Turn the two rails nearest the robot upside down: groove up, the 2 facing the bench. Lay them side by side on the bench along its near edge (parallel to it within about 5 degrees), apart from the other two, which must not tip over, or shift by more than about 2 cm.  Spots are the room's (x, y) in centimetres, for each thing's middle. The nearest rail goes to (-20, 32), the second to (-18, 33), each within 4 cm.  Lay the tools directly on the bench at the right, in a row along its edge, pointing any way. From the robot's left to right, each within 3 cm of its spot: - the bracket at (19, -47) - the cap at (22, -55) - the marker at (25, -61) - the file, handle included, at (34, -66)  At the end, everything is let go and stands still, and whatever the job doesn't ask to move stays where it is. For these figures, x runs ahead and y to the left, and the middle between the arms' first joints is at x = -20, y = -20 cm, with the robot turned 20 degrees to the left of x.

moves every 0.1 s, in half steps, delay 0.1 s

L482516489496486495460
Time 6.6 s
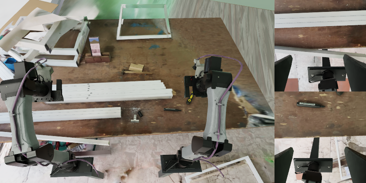C558 R575672352497591542600502504087 L397669344500588547600499501087

L461532479491472492460
L440550468487454487474
L430552463491444486495
L424554456491438486500
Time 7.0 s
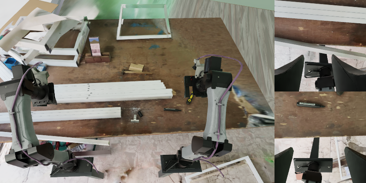C558 R575672352497591542600502504087 L390677340497592538598496517046

L426552456491436486500
L426552456491436486500
L424554458489434487500
L423560459489434485500
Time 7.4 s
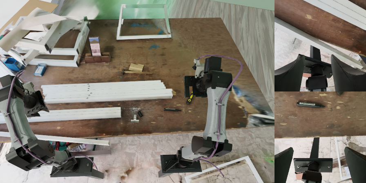C558 R575672352497591542600502504087 L378687332494596529586491550044

L421566461486434484500
L421570459484434484500
L421568459482434485500
L420566458482434485500
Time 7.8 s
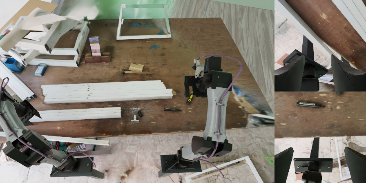C558 R575672352497591542600502504087 L366698325495598518562489578044

L417568456482434485500
L417576456483434487500
L420582458481434487500
L440592466484448491500
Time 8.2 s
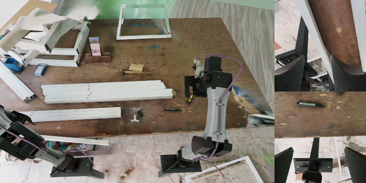C558 R575672352497591542600502504087 L353710318500600507531493595044

L455600473487460494500
L480580484492476496500
L492560488495486498500
L496530493498492501500
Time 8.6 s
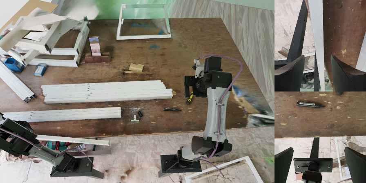C558 R575672352497591542600502504087 L346725315504600502512498599044

L494514494
L494506494
L492506494
L492506494
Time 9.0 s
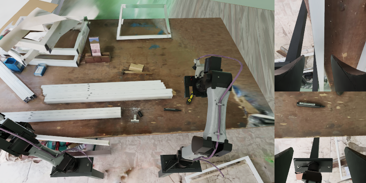C558 R575672352497591542600502504087 L347727315504600502510498599044

L494504496
L494504494
L494504496
L494504496
L494504496
L494504496
L494504496
L494504496
L496504495
L497502497
hold
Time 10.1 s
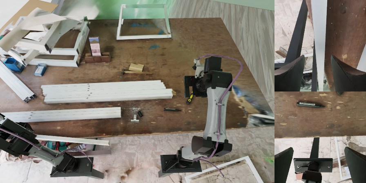C558 R575672352497591542600502504087 L346728315503600501509498600044

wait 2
L494512502
L491522505
L491536505
L498546501
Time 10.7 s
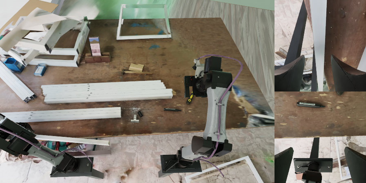C558 R575672352497591542600502504087 L344730315502600502509498600044

L502544499
L506536498
L504526499
L502520499
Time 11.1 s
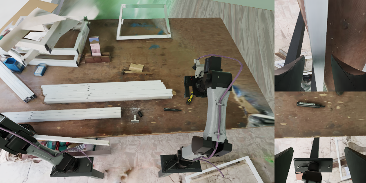C558 R575672352497591542600502504087 L344737315503600501509498600044

L502512499
L502508499
L502504499499498498460
L502502499500498500460
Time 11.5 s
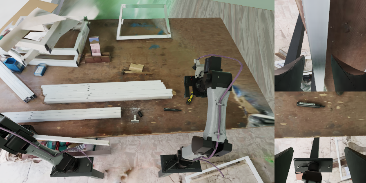C558 R575672352497591542600502504087 L344739315503600501509499600034

L500502500500500500477
L502502499498500501482
L502502499498500501482
L502502499498500501482
L502490499
L502478499
L500456500
L496432501
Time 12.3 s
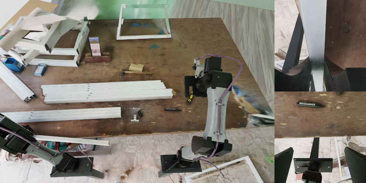C558 R575672352497591542600502504087 L345739315503600500508499600019

R466502495510490492500 L492390509
R435504490520482485500 L486358515509500508490
R397500478532472476500 L497340528513502513490
R383488466543470471500 L508334542515504518490
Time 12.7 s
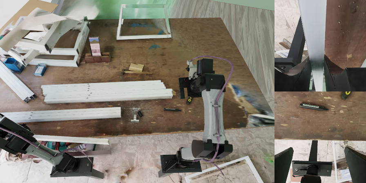C558 R568675353496589546599497513087 L347727313510599494508505600019

R382488464546472467500 L549364557515506518490
R390492468547476465500 L585398577514510516490
R399496475547480463500 L613432582512510511490
R402496480549482464500 L626456578511508507490
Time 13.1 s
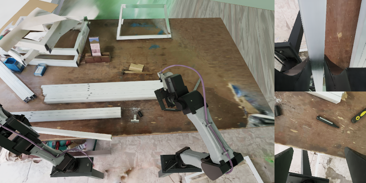C558 R542675348493576564590477538087 L355710321504600497513503599019

R404490484554482465500 L634472571510504503490
R404488486556482466500 L635476568509502501490
R401490487555480464500 L633476569509502501490
R399494490554478460500 L632474571509500501490
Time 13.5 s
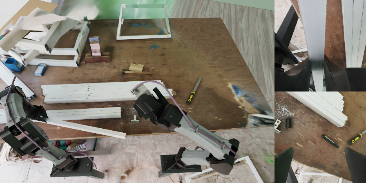C558 R519676344488559580576454546087 L375709332503600496521503598019

R397494489553474457500 L634476571511500501490
R396492487552472455500 L633476569511500501490
R395494483553470450500 L633476569510500499490
R396498480553468446500 L632476571510500499490
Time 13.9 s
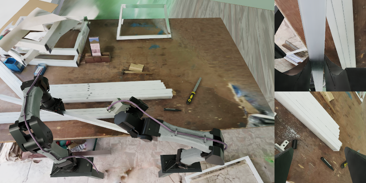C558 R495676342478538590561433543087 L397709343501600496527504596019

R396502480552468442500 L629476581509500497490
R394504479553468438500 L631476580509500497490
R390514481552466436500 L619474571509498495490
R389526483553464433500 L609472560509498495490
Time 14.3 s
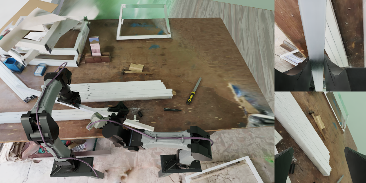C558 R472676338465516592544416532087 L417709354500600497531503595019

R395556496551464434500 L570472539509498495490
R396578504550462435500 L541472522509496495490
R415600516541466442500 L520470510506498494490
R431606526536468450500 L516470509508498493490
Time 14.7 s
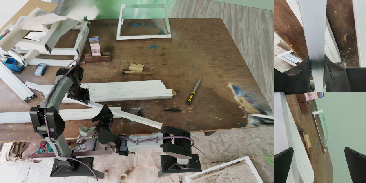C558 R455685338452503588520403515087 L426710359499600497530503595019

R455584530526476464500 L516470509508502493490
R469564527520482472500 L516472509508502493490
R476540517513486483500 L515472507508502493490
R479530513511488488500 L516472509508502493490
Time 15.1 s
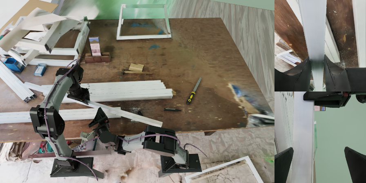C558 R448699342444502583502400504087 L426710359499600497529503596019

R487518511508492491500 L516472509508502493490
R492510509504494494500 L516472509508502493490
R496502506 L515472507508502493490
R498500505 L515472507508502493490
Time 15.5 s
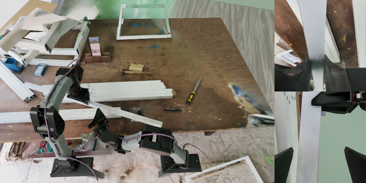C558 R446702342441502580498400501087 L426709360499600497529503596019

R500500506 L513476506507502496490
R500500506 L514476504507502496490
R500500506 L514476504507502496490
R500500506 L512476504505502496490
R500500506 L512476504505502496490
R500500506 L514478504507504496490
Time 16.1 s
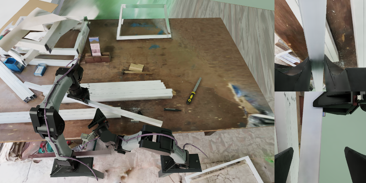C558 R445702342440502580498400501087 L427709360499600498529502596019

R500502506 L514482504504504494490
R501502504 L513482502504504494490
L514482504505504496490
L514482504505502496490
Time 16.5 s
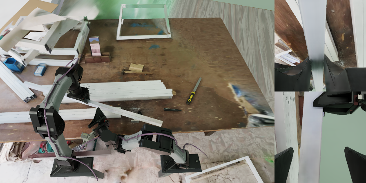C558 R445702343440502580498400501087 L427708360499600498529502596019

L514482504505502496490
L514482504504504494490
L514482504504504494490
L514482504505504496490
L514482504505504496490
L514482504505504496490
L513482502504504494490
L514482504504504494490
L514482504505504496490
L514482504505504496490
L514482504505502496490
R491508529499500504500 L509488501503502497490
R482516559499500509500 L504496501501502497490
R467516583499498509500 L504496501
R452496588498496513500 L506496498
R448476564499494517500 L508494497
